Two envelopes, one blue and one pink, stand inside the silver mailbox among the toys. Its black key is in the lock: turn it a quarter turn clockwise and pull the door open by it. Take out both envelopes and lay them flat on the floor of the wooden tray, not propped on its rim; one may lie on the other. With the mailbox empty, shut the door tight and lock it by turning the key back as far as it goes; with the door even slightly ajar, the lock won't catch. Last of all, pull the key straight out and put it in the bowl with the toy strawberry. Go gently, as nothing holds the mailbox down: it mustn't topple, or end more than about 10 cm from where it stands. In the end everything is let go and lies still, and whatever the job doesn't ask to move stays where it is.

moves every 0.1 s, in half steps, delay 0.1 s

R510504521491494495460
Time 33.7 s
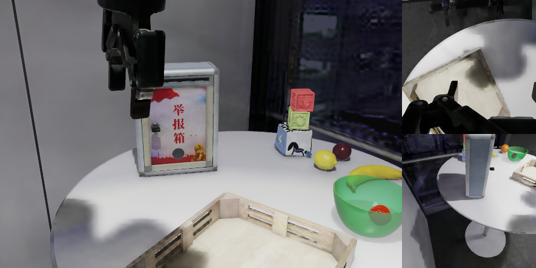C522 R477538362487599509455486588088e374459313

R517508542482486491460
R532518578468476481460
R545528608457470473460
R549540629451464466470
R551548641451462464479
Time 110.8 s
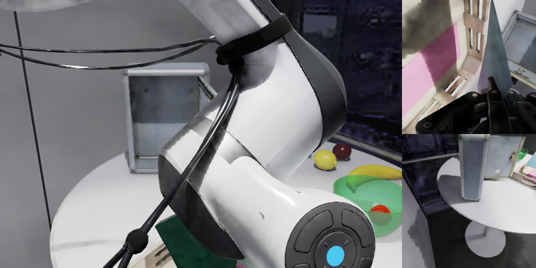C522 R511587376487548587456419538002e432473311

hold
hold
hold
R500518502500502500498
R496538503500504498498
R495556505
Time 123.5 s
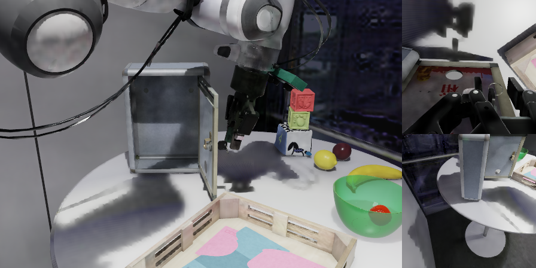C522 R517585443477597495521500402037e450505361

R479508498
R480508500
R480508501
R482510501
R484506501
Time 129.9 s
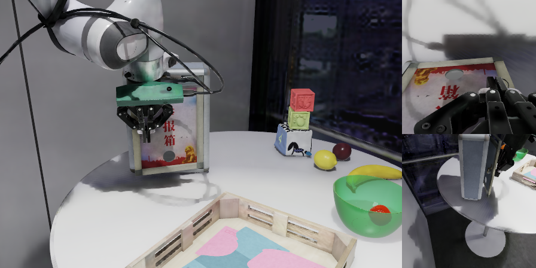C522 R467589461495597524401498487006e419471354

R487498543497522496494
R487498543499518492494
R492498538499512494494
R494500536500508486494
R498498535498504478494
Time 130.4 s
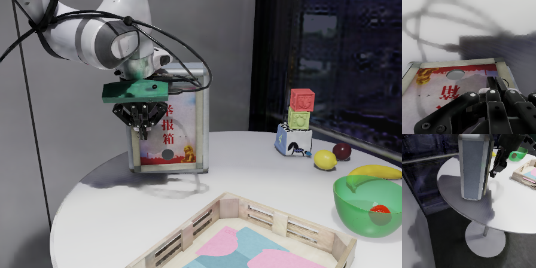C522 R465589465501597524400501500006e416471357

R501498530498502466494
R504498522499500460494
R504498513501500457494
R505498503499500458494
R502498502499500460494
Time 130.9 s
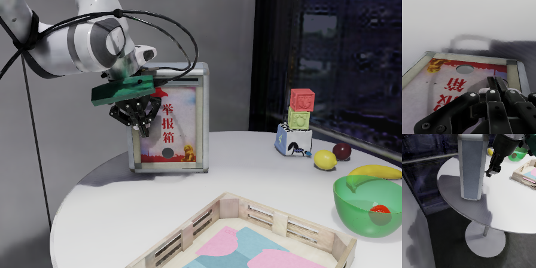C522 R466589469523595523403523502006e412471360

R502498502499500460494
R502498502499500462494
R500498502499498462494
R500498502499498460494
R500498500497500458494
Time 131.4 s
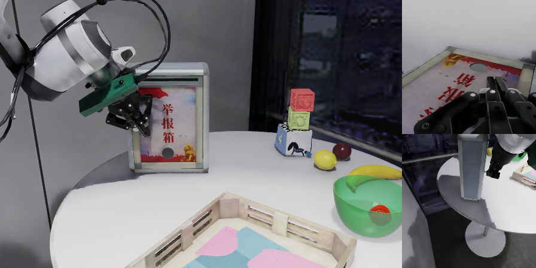C522 R467588469546586524412547502006e406470362

R500498500496502454494
R500496502496502452494
R501496506497502450494
R500496510497500450494
R500496514499500447494
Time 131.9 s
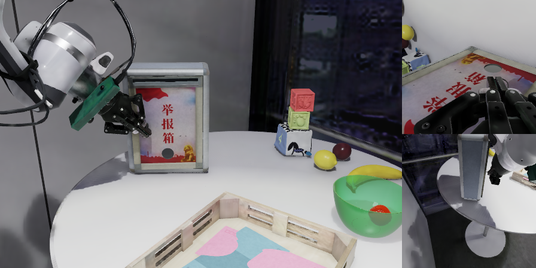C522 R468587468568570523428569502006e401471365

R499496516499500447494
R499498518499500447494
R499498518499500447494
R498498521499498447494
R498498521499498447494
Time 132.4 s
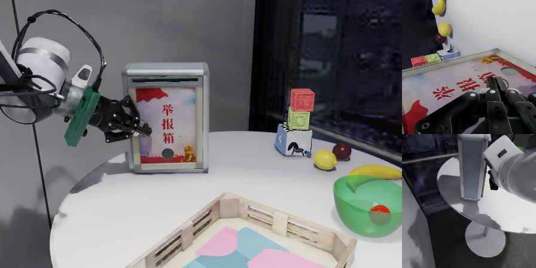C522 R469586467586546522453588501006e397473371

R498498521499498447494
R498498521501498447494
R496498525501498447494
R497498527501496449494
R495500531500496455494
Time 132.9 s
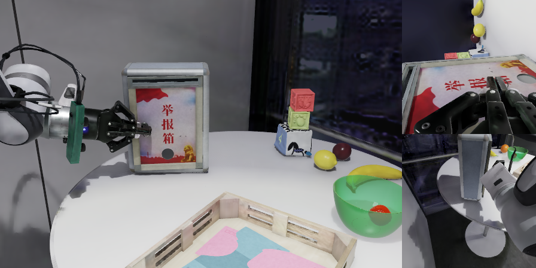C522 R469585466596518521482598500006e392479379

R495500531501496461494
R495502531501498471494
R495502531500496480494
R495504531502496487494
R495504529501496492494
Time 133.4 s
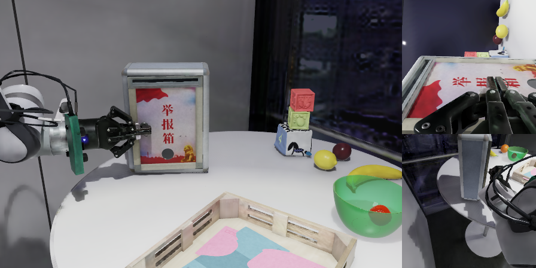C522 R469584467598501521499600500006e389486385

R495504527501498494494
R497504527501498494494
R497504527501498494494
R496504525501498494494
R496504525501498494494
R496504525501498494494
R496504525502498510494
R496506523501498526494
R496508521501498540494
R494508513500498549494
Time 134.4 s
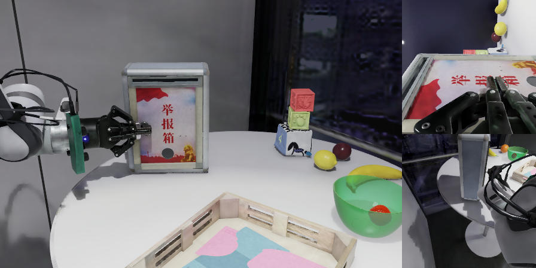C522 R469585468597505522495600501006e390485384

R494506503497500553494
R493506497497498553494
R493504495497498551494
R492504491497498551494
R493502493496498549494
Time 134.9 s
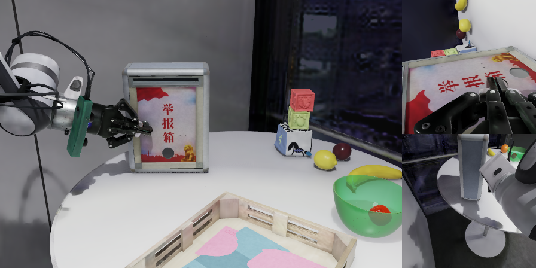C522 R469586469591535524463593502006e395476375

R493502493496500549494
R493502493496500547494
R493500495496500547494
R493500497496498547494
R492500499498498547494
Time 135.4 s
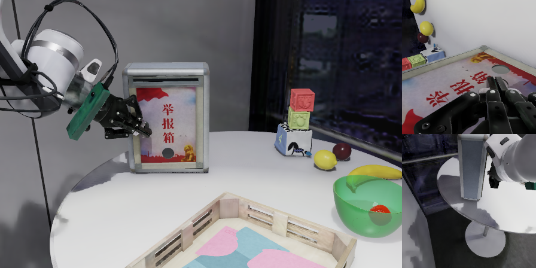C522 R468587468574563524435576501006e400471367

R492500503498498545494
R491498506497498543494
R491498508497498541494
R491498508497498541494
R492498510499496539494
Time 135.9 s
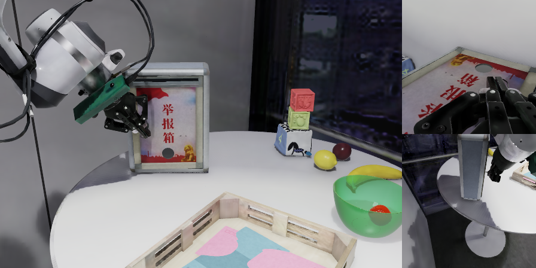C522 R467588468552582524415553502006e405470363

R492498510498496537494
R492498510498496537494
R492496512498496537494
R492496514499494539494
R493496516497494539494
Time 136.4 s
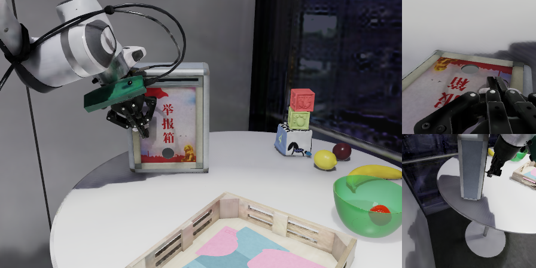C522 R466589468529593524404529503006e409470360

R493496519496494537494
R494496521496494533494
R494496523498496525494
R496496523499496516494
R496496523498494511494
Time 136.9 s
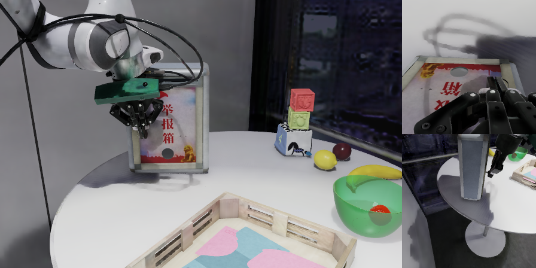C522 R465589467511596524401511502006e413471359

R498496523497494507494
R498496521497494507494
R498496521499494504494
R497496519499496504494
R498496514
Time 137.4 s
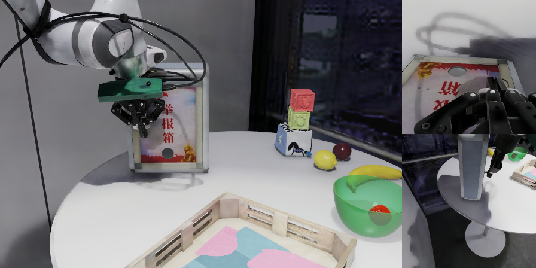C522 R465589469507597523400507501006e415472359

R497496509
R499496506
R499496504
R500496502
hold
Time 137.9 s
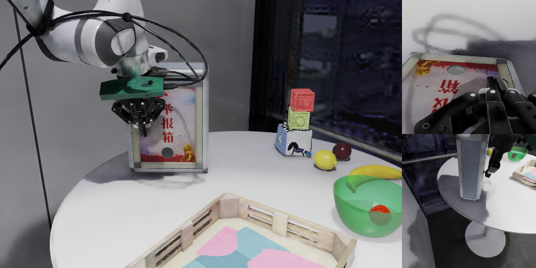C522 R465589470505597523400506500006e415472360

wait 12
R502498502502500486494
R504498499501500473494
R506498497500500465494
R500500490499502462494
R501498484500502464494
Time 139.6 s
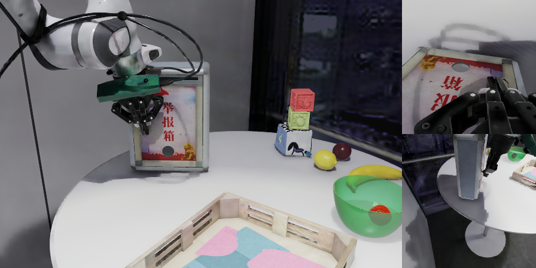C522 R465589473516596524401517499005e413472362

R503498481500502464494
R502498479500502465494
R502498479498502466494
R501498482498502468494
R501498482498500468494
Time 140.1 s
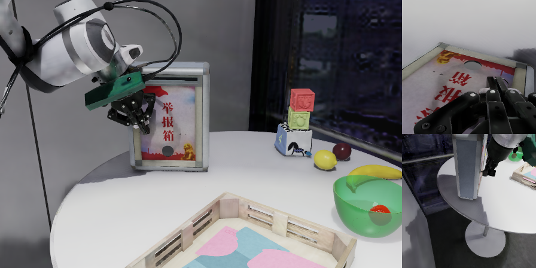C522 R466588473537590524408538500005e408472364

R501498482500500467494
R503498481500500465494
R503496481500502464494
R503496481497502462494
R503496483497504460494
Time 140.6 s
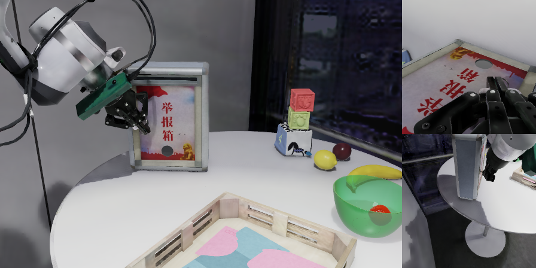C522 R466588473555580525417556500005e403472366

R506496487497504458494
R510496488498502456494
R515496491498502456494
R517496491500502455494
R517494493500502453494
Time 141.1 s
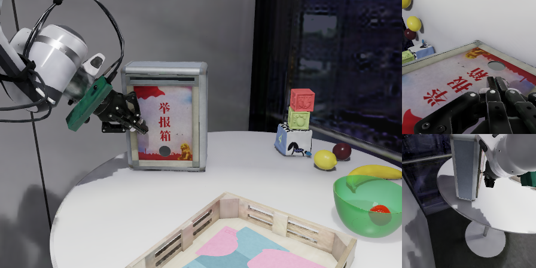C522 R466587473572565524433574500005e399472369

R517494493500502453494
R517494495500502453494
R517494495500500453494
R516494497500500453494
R516494499500500451494
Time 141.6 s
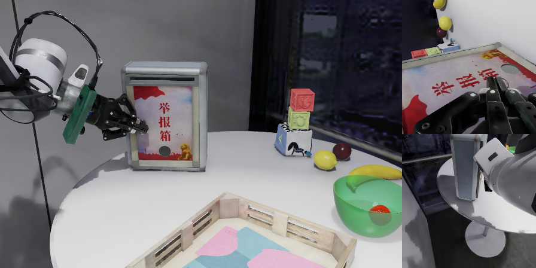C522 R466586472586545523454589501005e394475374

R516494499500500451494
R517494503500498451494
R516494507502498451494
R516494509502496453494
R516494509502496455494
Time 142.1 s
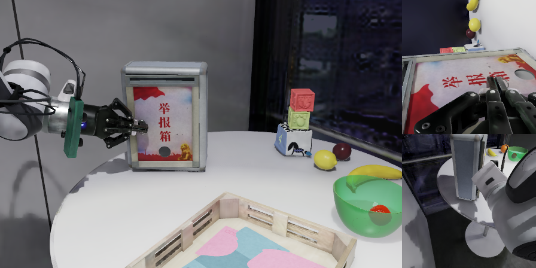C522 R466585471595522521478597500005e390481380

R516494509501496459494
R514494510502496463494
R514496508501498473494
R514496508500496480494
R516496507502496486494
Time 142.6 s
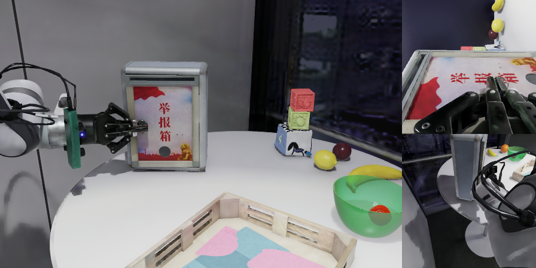C522 R466584472598504521496600500005e386487386

R515498505502496487494
R515498503502496489494
R513498504500496490494
R511498502501498492494
R507498503
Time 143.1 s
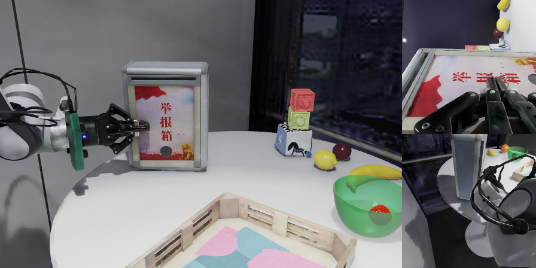C522 R468584472597500522500600500005e386488387

R502498502
R500500502
hold
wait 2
R500502500501500518494
R500504500500500535494
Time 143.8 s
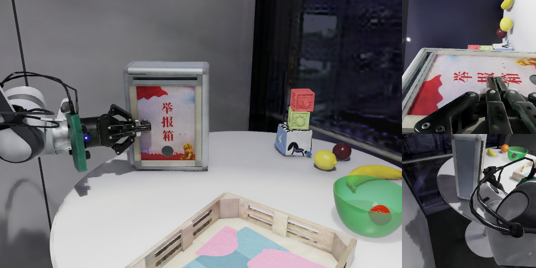C522 R468584473597498523502600500005e386489388

R500506498500500549494
R499506492498502557494
R495506485496502560494
R488506480496502558494
R482506479496500558495
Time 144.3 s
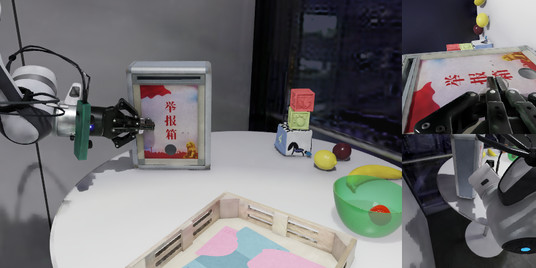C522 R470585475595521523478597503005e391483382

R480506477496500558494
R478506477496500558494
R478506477496498558494
R478506477496498556494
R478506477497498555494
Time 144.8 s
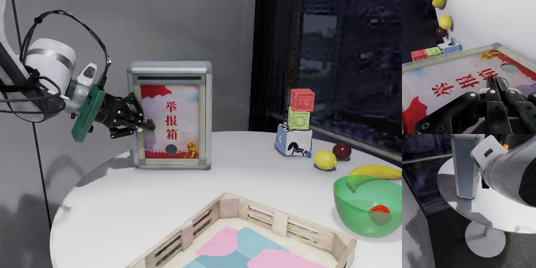C522 R470586475583550523448585503005e397476374

R478506479497498555494
R476506480497498555494
R477504482497498555494
R477504484499496553495
R477504484501496551494
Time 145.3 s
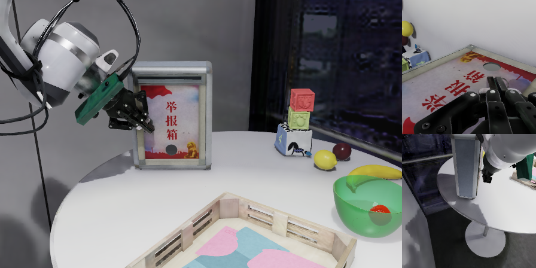C522 R469587474563574522423564503005e402473369

R477504486502498546494
R478504488502500544495
R476504490502502544494
R477504494502502544494
R476504500504502544495
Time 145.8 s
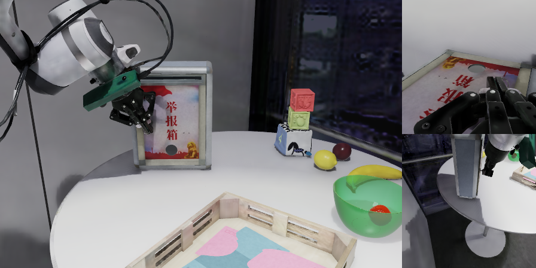C522 R468588474541589521409541505005e408473365

R476504504503500540494
R479504508502500536494
R480504512503498526494
R482502513501498520494
R484502511502498512494
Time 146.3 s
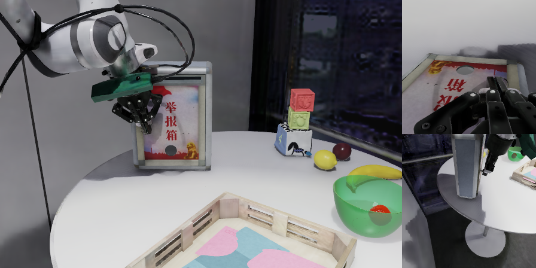C522 R467588473523595521403521508005e412473363

R483502509502496510494
R483502509501496508494
R483502507501496506494
R485502507
R487502504
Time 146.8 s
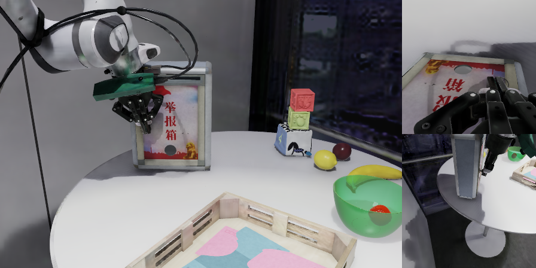C522 R466588474519596522402518507005e413473363

R490502504
R494502501
hold
hold
hold
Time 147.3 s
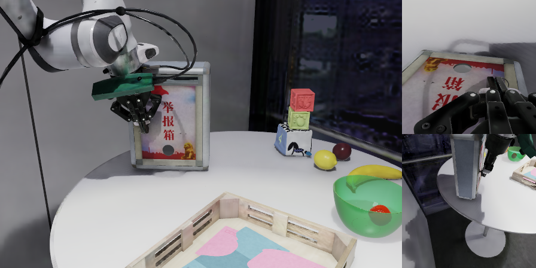C522 R465588475518596522402517506005e413473364

R500502500
R500502502499500496494
R500502502499500492494
R501502504500500488494
R501502504499502484494
R503502504500502480494
R503500504500502478494
R503500504502502477494
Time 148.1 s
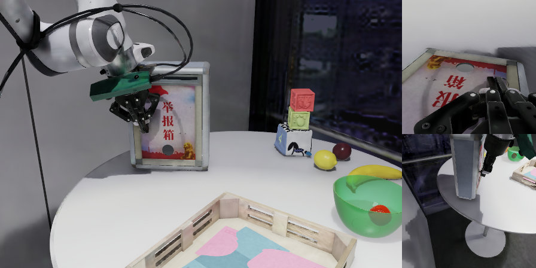C522 R465588475524595521403523505005e412473364

R505500503502502477495
R504500501504502475494
R506498501504502475494
R506498499504502475494
R506498499504502477494
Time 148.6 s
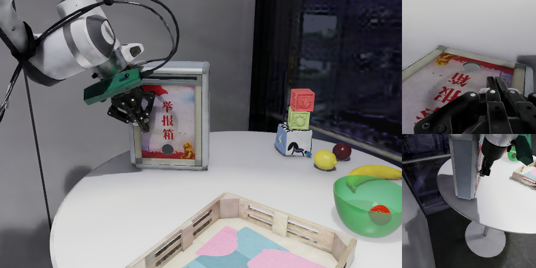C522 R465588476537591519407536504005e408473366

R506498499504502477495
R506496499504502477494
R506496499504502477494
R506496499504502475495
R506496499502502475494
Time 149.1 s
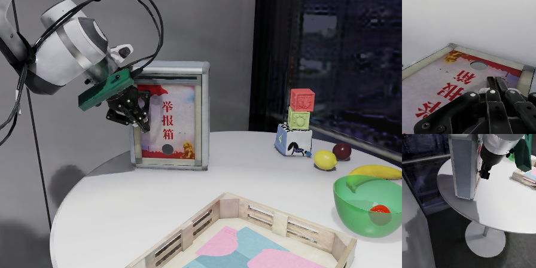C522 R466588476548585519413548504005e405473368

R506496501502502475494
R506496501502502475494
R507496503502502475494
R507496503502502475494
R507496505504500475494
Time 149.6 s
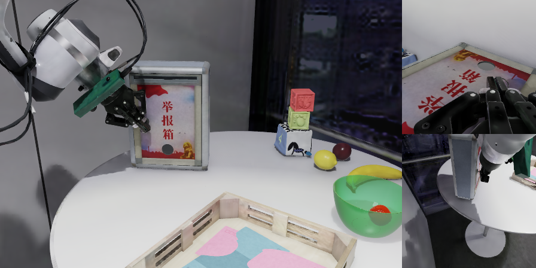C522 R466588476560578518420560504005e402474370

R507496507504500475494
R505496507504500479495
R505496505503500481494
R505496507503500483495
R505496507503500485494
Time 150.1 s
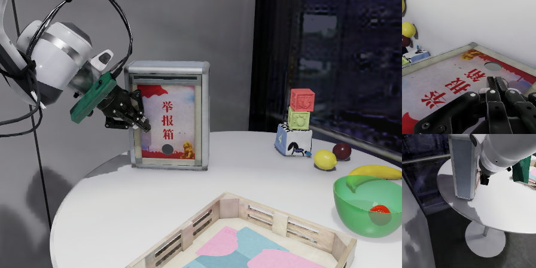C522 R467587476569571518428569503005e400474371

R505496507504500487495
R505496507504500489494
R505496507505500493494
R505498507505500493494
R503498508505500495494
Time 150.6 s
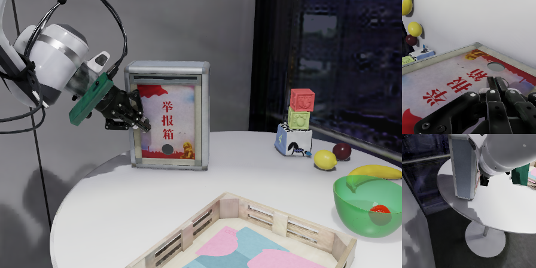C522 R467587476572567518431572503005e399475372

R503498506505500495494
R503498504
R505498503
R502498502
R502498502
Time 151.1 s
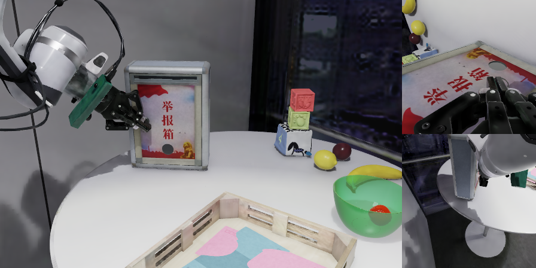C522 R467587477573565519433574505005e398475373

R502498502
R502498502
R502498502
R502498502
R502498502
R502498502
R502498502
R502498502
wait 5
R500496502499500496494
R502496502499500492494
R503496504498500490494
R500496502498500486494
R500496502499502482494
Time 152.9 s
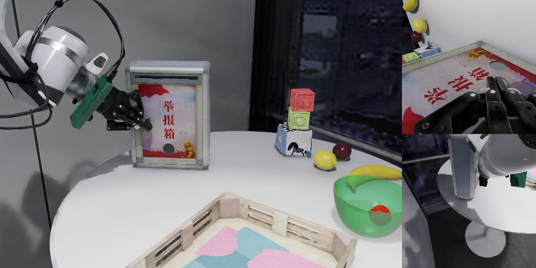C522 R468587477574564520434575504005e398476373

R498496500498502478495
R498496500498504476495
R498496500498504476494
R498496502498502476494
R498496502497502474494
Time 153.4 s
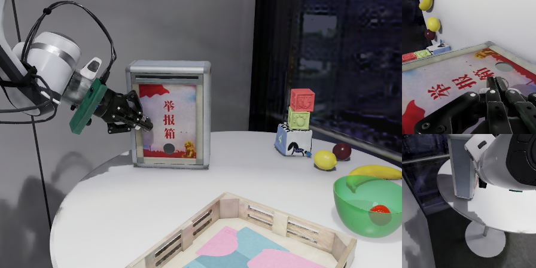C522 R468587478581555519444583503005e396477376

R498496500497502474494
R496496501499502474494
R496496501499502474494
R496496501499502474494
R496496503499502474494
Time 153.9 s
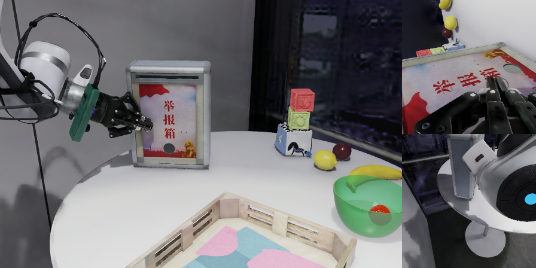C522 R468586478589542519456590503005e393480379

R496496503499502474494
R496496503499502474494
R496496503497502474494
R496496503497502474494
R496496503497502474494
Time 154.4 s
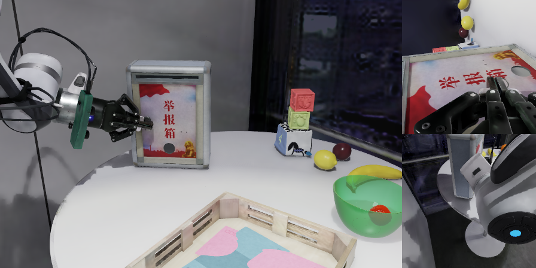C522 R469586478594529518470595502005e390483383

R496496501499502474495
R496496501499500474494
R496496501499500472495
R494496501497500472494
R494496501497502472494
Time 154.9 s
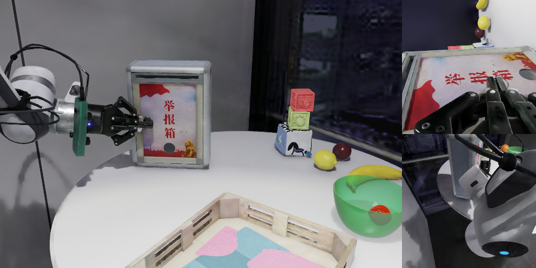C522 R469585479597515518484599501005e388488387

R494496501498502476494
R494496501498502478494
R494496501499500482494
R494496501499500484494
R494496499500500488494
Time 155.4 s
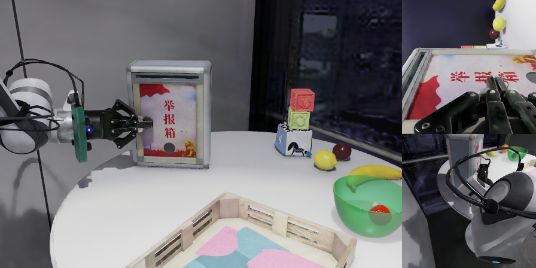C522 R469584479598503517496600500005e385492390

R494496499500500490494
R493498497499500492494
R493498497499500494495
R493498497
R493498497
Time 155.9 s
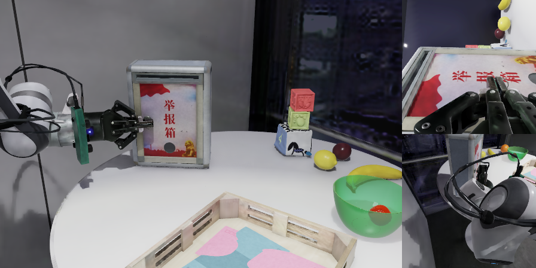C522 R469584479598500518500600500005e384494391

R493498497
R493498497
R493498497
R495498497
R497498496
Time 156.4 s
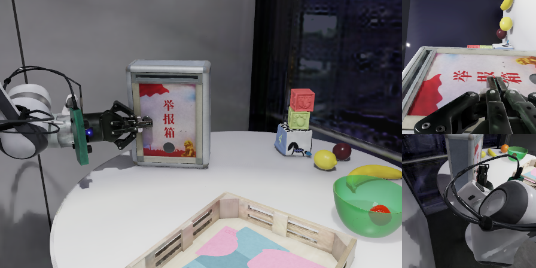C522 R468584479598498518502600500005e384495392

R499498496
R499498496
R499498496
R497500496501502504514
R496500499501502508506
R496500499501502508506
